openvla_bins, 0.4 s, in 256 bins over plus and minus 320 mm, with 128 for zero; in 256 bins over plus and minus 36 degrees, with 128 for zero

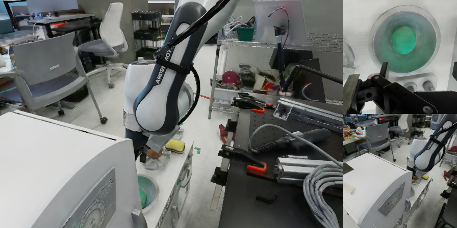R -114 180 637, -14 90 42, -40 34 -85, 89. Camera 620, 0 -84 -55

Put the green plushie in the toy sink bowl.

128 128 128 128 128 128 255
